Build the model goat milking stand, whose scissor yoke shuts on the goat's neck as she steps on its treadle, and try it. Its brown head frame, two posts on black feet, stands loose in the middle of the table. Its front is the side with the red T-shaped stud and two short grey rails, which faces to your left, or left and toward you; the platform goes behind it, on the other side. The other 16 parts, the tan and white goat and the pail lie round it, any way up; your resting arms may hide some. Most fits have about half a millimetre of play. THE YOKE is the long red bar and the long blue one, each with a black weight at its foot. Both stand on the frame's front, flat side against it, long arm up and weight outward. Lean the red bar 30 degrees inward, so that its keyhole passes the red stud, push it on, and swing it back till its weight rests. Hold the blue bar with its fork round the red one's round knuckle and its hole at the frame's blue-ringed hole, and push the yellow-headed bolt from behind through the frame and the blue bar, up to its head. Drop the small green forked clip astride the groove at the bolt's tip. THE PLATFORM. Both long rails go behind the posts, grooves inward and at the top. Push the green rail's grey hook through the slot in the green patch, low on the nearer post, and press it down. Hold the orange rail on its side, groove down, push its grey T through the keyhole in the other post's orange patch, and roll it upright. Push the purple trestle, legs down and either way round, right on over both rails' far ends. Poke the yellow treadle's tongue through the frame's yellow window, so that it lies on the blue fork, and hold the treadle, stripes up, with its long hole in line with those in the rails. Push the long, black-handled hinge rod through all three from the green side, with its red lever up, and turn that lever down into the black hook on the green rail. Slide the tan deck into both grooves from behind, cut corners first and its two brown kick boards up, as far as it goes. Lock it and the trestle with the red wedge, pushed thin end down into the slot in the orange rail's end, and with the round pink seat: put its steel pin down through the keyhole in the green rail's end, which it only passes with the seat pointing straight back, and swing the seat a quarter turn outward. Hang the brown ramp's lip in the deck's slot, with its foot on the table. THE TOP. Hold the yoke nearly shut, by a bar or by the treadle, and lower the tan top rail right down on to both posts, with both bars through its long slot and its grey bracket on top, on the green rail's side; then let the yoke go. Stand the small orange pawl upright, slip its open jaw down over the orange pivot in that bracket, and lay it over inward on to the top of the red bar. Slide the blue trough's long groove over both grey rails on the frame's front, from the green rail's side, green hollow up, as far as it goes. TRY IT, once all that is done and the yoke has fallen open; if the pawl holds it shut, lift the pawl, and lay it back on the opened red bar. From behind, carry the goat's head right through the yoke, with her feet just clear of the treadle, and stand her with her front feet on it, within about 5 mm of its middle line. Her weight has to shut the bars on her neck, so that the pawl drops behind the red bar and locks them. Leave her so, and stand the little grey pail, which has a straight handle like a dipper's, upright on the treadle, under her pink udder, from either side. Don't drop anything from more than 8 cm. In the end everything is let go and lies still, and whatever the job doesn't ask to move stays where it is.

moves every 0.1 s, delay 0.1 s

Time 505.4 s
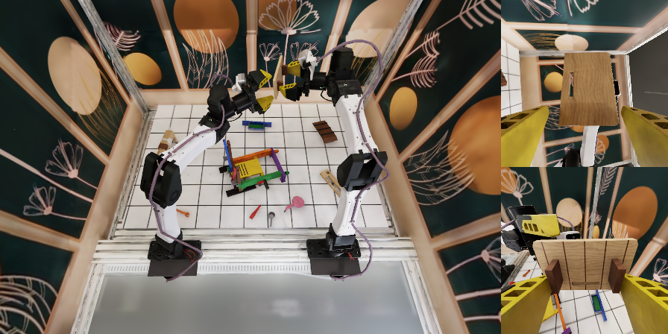C560 R524639414405514529527491596082 L516641406587482546485402491093

L498495495
L501497495
L502497495
L502497495
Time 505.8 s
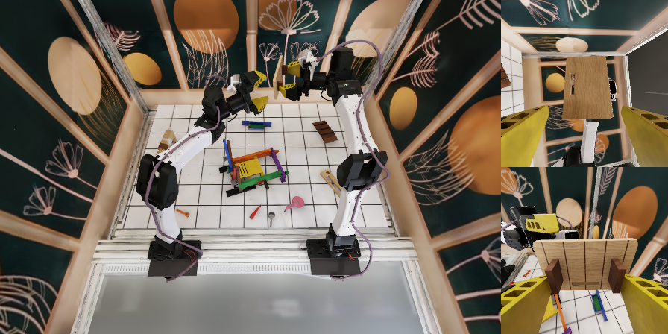C560 R524639414405514529528491596082 L514641406587482547485402490093

L501498496
L500498497
L500497497
L500496498
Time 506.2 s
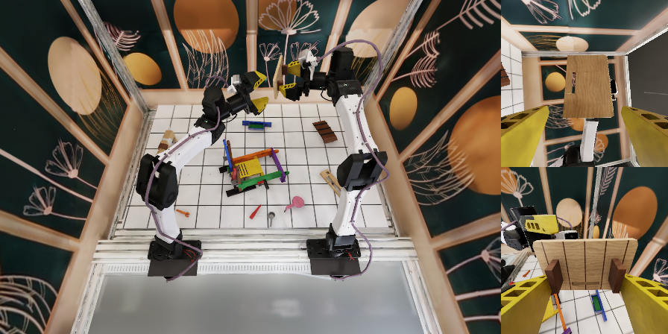C560 R524639414405514529528491596082 L514641405587482546484402491093

L500497499
hold
hold
hold
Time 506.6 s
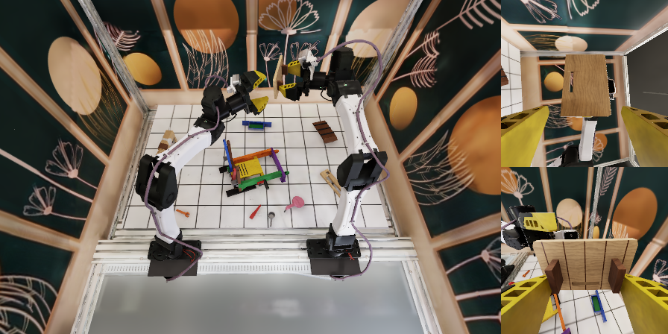C560 R524639414405513528527490596082 L513640405587482546484402491093

hold
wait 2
R510501494500502496490 L489506493499501504500
R521502490500504492490 L478512486499503507500
R529520487497510481490 L462502482504502515488
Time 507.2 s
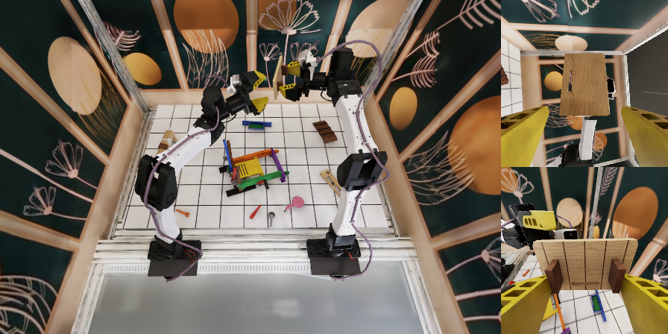C560 R524640414405514528527490596082 L513641403588482545484402492093

R536535486497516470490 L449490485510499522488
R531560485495514461490 L447501489518499530483
R526577480493510455490 L452518489522500536489
R523578474495503452490 L458543487526504539479
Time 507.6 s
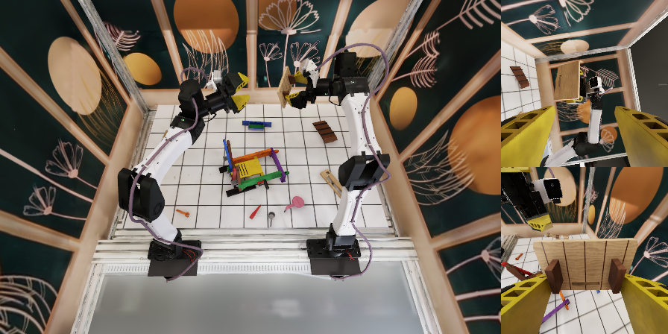C560 R531648413413532536533486593082 L498636400589490545498402482076

R521579470495498450490 L460563485527507540484
R521577464493491450490 L460573479528510538477
R526572460493487449490 L460579474528512536485
R532564459492483450490 L463578469528515531477
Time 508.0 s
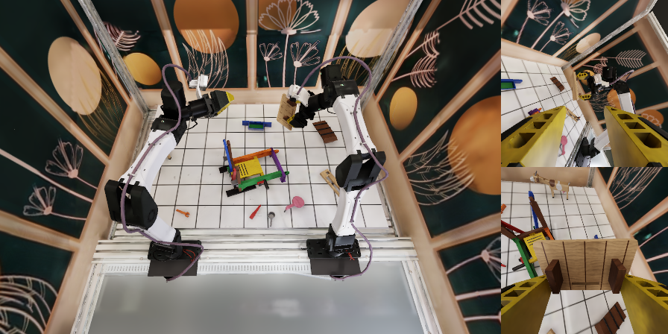C560 R536673408435568534526478594082 L483645396589509544531416455047

R536563458490481450490 L465574466529517528484
R538555462490478453490 L468572463529518524477
R538553466488477454490 L471570461530519521485
R529558478489478460490 L474569458530519517490
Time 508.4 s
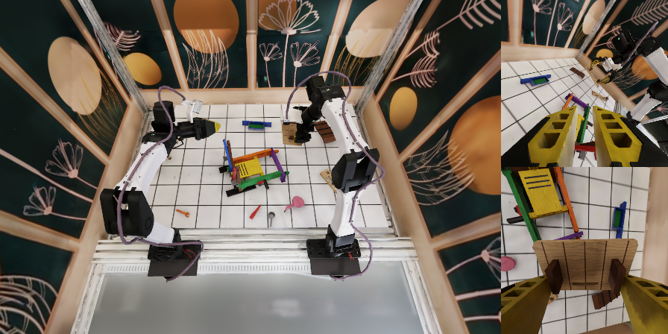C560 R542692399469593521495477597082 L469669387589524538545447428013

R520566489489480464490 L476567458531519515500
R504569492490487476490 L479566459531517512500
R491565496493493486490 L482564461533517510500
R491548492496496491490 L487567464530514508500
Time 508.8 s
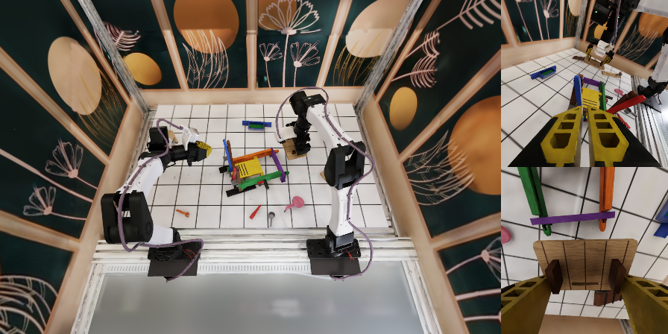C560 R545709395492599508474490596082 L461688377590528534541474413003

R494534488496498493490 L490566470529512507500
R501519488496499493490 L499568476519508504500
R506509489496500494490 L505571481509505502500
R508504491497501494490 L515559488503502500500
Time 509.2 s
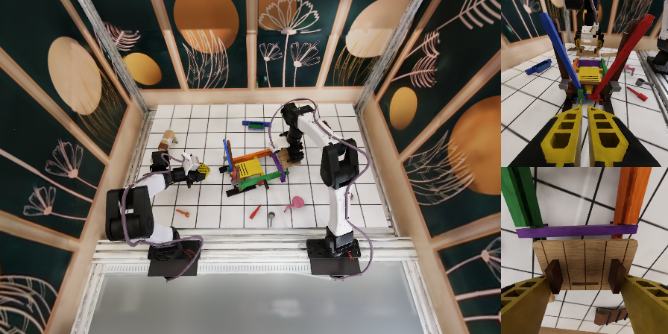C560 R540722393495600504469495595082 L458713365590529532533499406003

R509504491496501494490 L520545496500500499500
R509502491496501494490 L526524503502500498500
R509501491496501494490 L526512507503498496500
R509501491496501494490 L522509501500499497500
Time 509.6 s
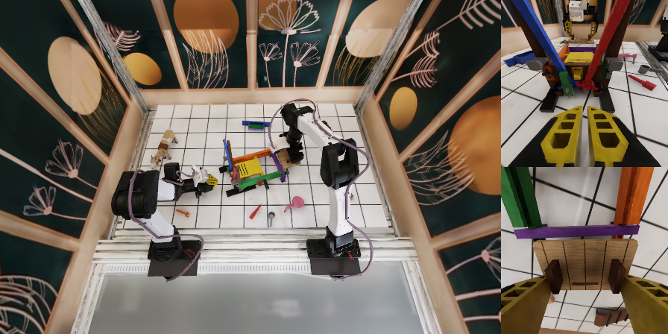C560 R540723393495600504469495595082 L465726361591528529530501405003

R509501491496501494490 L517512494497500497500
R508501491496500494490 L509511494495500499500
R506501491496500495490 L503513495493499499500
R504501492496500496490 L500512496493499500500
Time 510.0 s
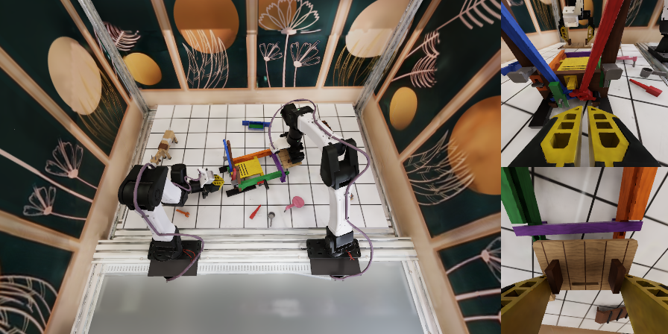C560 R541723393498600504470496595082 L470726361593524529529505404003

R502501494497500498490 L500513495492499500500
R500500497 L500515494492499500500
L500515494492499500500
R499498501 L500513494493500501500
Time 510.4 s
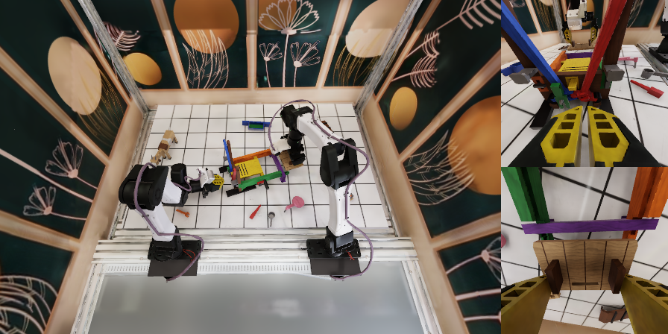C560 R542724390501600500470500595082 L470727361593524530530504405003

R499499502 L500508495495500501500
R499499502 L500504497497500500500
R499499502 L500504497
L500503497
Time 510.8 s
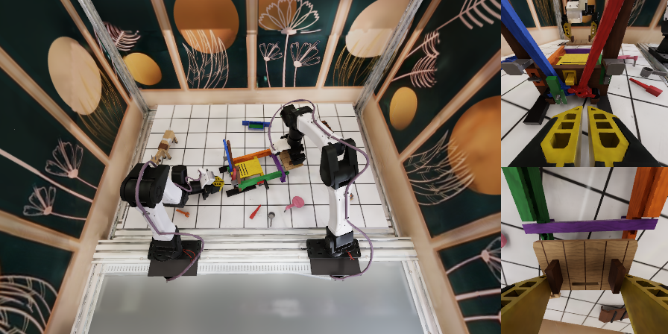C560 R542723390501600500470500595082 L470729361592525529530501405003

L500503498
L500502499
hold
hold
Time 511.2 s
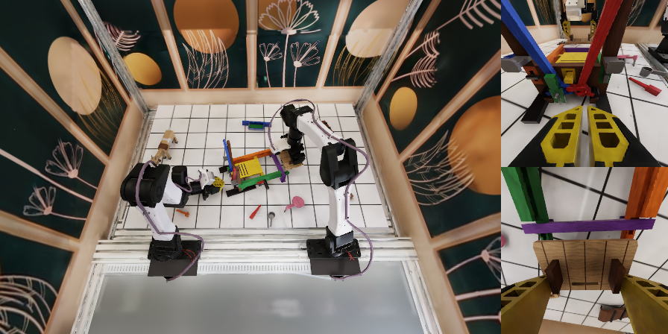C560 R542723391500600501470500595082 L470729360592526529530500405003

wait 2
R495501499499500501490 L504500505502500500500
R491502498499500502490 L509500512504499500500
R488502497498500503490 L512502515504499500500
R487501496498500503490 L513500519506499500500
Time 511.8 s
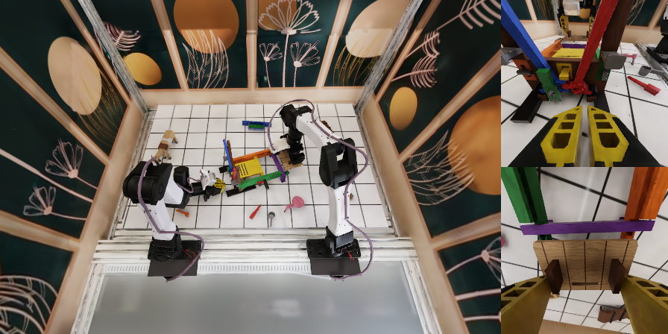C560 R541724391500600500470500595082 L472732359592527527529495404003

R489501498498500503490 L510495519508499500500
R491500498498500503490 L507492517508499500500
R493501497499500503490 L505490515508499499500
R494502497 L504490514507499499500
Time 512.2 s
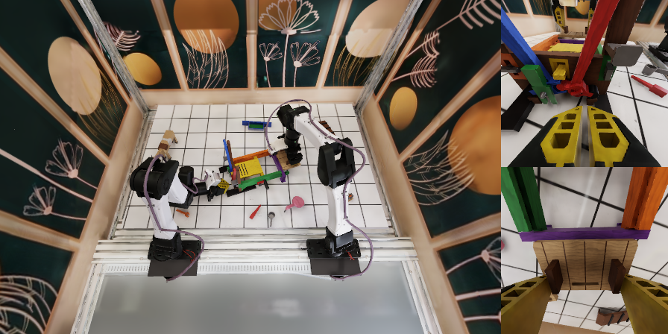C560 R539724391500600500469500595082 L475735360592528526529495404003

R495502496 L505490514507500499500
R495503496 L505490513508500499500
R495503496 L504490513508500499500
R495503496 L503491512507499499500
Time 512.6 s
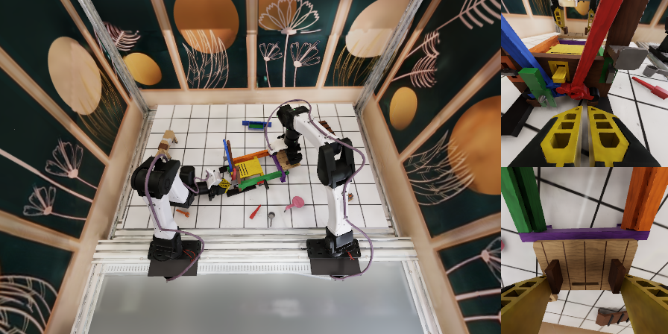C560 R539724391500600500469500595082 L476735361593528526528495404003

R495503496 L502490512507499499500
R495503496 L502490512507499499500
R496503497 L501490512507500500500
R497501500 L501490512508500500500
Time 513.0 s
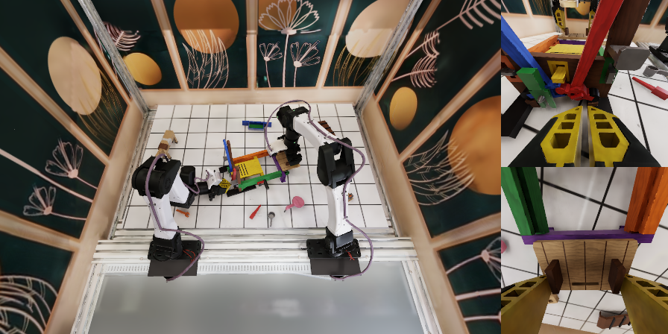C560 R539725390499600498469501595082 L476735361593528526528495404003

R498499502 L501491510507500500500
R498499502 L500494506505500500500
R498499502 L500495503504500500500
R498499502 L500496502503500500500
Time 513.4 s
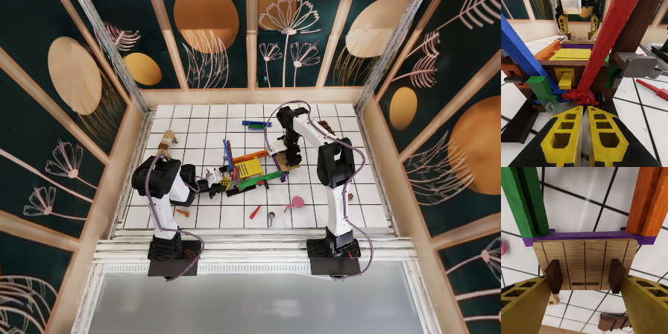C560 R538725390499600498469502595082 L476733363593527527529497404003

R499498502 L500497502
R499498501 L500497501
R500498501 L500498501
R501498500 L500498501
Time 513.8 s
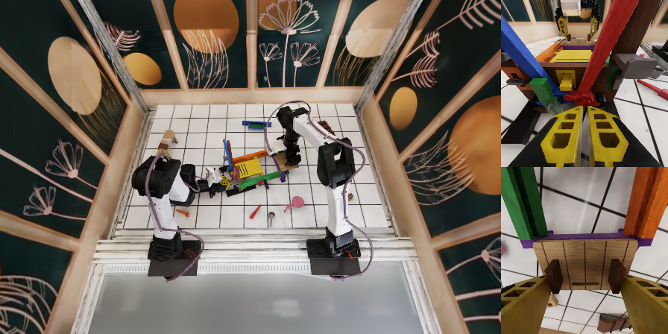C560 R538726390497600499469500595082 L476733363593526527529499404003

R501498500 L500498501
R501498500 L500498501
R501498500
R501498501
R501499501
R501499501501500499490
R501500501
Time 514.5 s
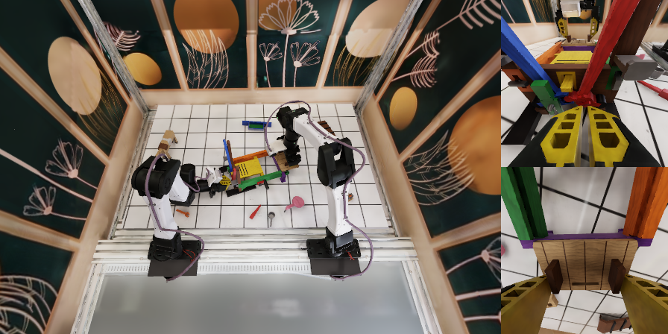C560 R538726390497600499469500595082 L476732364593526528529500404003

R501500500
hold
hold
hold
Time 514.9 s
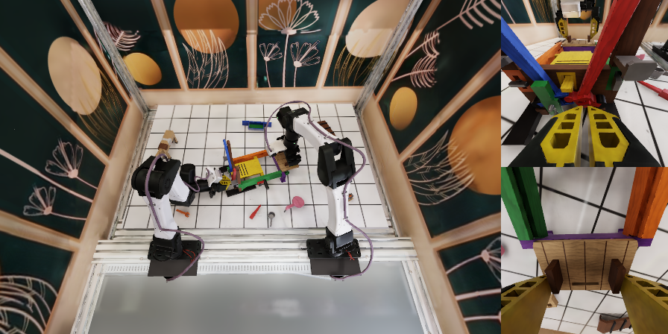C560 R538726390497600499469500595082 L477732364593526528529500404003

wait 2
R501500500
R501501501
R501501500
hold
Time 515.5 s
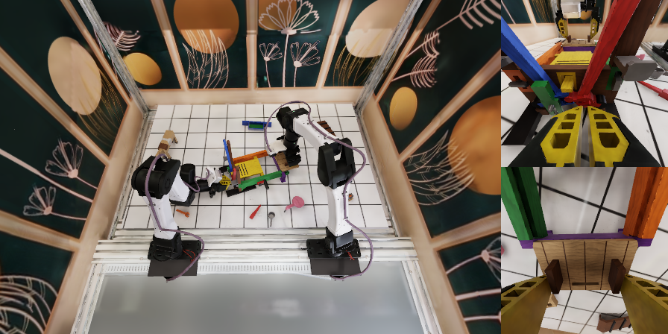C560 R538726390498600500469500595082 L477732364593526528529500404003

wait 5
R500501500
R499500499499501501490
R497500499
R496500498
R494500497
R493500496
R491500496
